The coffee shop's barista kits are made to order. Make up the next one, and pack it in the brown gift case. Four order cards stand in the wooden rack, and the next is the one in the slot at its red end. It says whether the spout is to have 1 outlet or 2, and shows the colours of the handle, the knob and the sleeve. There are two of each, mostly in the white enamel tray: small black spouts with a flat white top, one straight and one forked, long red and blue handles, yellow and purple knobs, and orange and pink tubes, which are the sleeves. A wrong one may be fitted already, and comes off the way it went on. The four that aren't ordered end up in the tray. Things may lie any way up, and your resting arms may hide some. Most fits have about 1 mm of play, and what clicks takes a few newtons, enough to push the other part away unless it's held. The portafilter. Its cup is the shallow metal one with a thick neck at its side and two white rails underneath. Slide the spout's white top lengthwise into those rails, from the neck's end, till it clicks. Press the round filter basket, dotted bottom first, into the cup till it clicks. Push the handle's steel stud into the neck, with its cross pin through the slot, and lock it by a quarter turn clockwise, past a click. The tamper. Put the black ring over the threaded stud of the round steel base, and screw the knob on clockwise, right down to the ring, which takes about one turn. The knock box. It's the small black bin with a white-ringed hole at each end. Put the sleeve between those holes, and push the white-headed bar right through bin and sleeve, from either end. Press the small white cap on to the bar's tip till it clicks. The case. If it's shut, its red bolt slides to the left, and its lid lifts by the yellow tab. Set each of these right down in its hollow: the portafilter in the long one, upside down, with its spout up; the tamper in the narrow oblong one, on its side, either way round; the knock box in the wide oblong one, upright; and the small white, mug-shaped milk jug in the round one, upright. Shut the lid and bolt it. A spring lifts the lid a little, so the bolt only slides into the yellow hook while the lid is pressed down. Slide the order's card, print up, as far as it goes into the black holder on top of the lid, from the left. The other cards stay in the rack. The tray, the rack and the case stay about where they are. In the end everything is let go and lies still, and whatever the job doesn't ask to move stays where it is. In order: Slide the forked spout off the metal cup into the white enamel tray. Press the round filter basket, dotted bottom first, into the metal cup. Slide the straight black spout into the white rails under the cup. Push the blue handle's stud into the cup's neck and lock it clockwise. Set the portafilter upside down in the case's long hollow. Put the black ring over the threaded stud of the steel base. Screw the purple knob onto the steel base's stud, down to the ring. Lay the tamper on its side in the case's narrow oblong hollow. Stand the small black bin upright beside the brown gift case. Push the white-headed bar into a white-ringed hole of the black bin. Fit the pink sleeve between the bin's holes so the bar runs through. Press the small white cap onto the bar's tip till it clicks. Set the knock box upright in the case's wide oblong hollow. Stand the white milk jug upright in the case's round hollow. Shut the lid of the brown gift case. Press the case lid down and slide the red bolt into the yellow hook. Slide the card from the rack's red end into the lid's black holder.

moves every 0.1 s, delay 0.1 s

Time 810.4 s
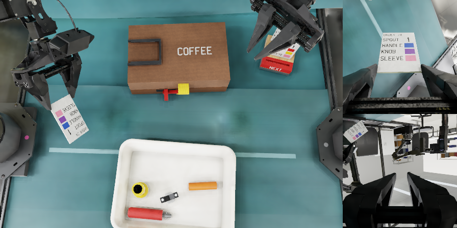C573 R533635324431534436566493425016 L431662308520566427451442434063

L506505499495498498490
L504506499496499500490
L504506499496499500490
L503506499496499500490
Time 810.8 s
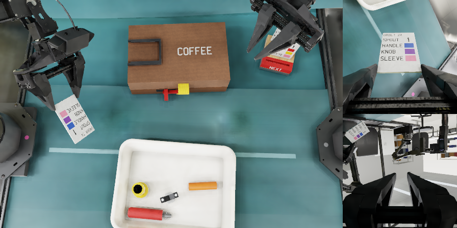C573 R533635324431534436566493425016 L432662308521565427451442435063

L503505500497499500490
L502503500
hold
hold
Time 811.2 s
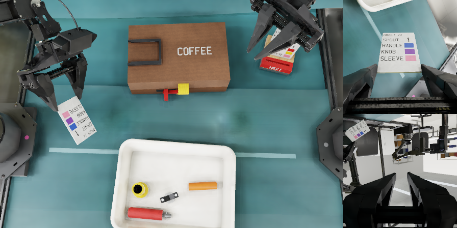C573 R533635324431534436566493425016 L433663308522563425451441436063

hold
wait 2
L494502509498493499490
L489504519497486498490
L498503531500479487490
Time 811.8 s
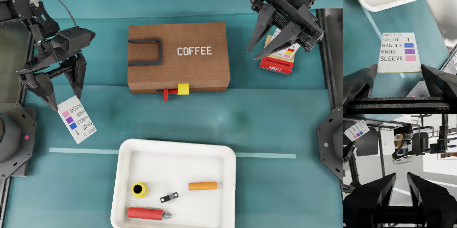C573 R533635324431534436566493425016 L431664310528561426455440434063

L509500537504477476490
L513498543509475472490
L511497548511473473490
L503497553514471476490
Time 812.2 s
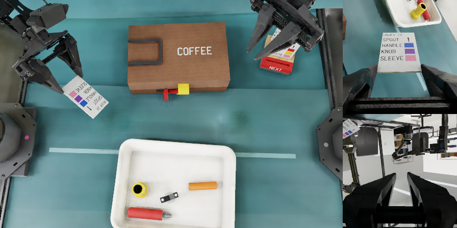C573 R533635324431534436566493425016 L435664325566551445461461417063

L497498557517470479490
L498511548513474484490
L501525536507479489490
L510525522509489492490
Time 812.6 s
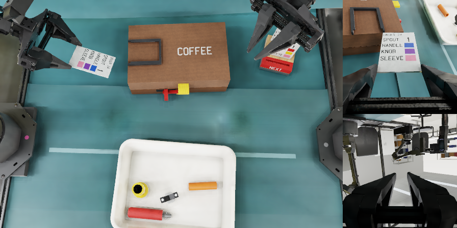C573 R533635324431534436566493425016 L434667343589541478484484403063

L516519515514496494490
L514509512511497496490
L510503510507496498490
L505500506503497499490
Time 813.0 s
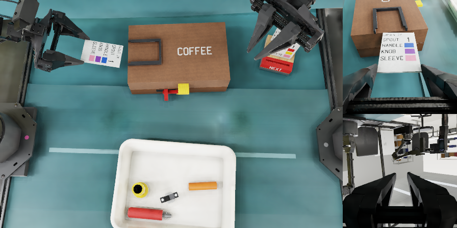C573 R533635324431534436566493425016 L438671349592538491490499400063

L503500500
L503499497
L503500496
R491503490502494499500 L503500496
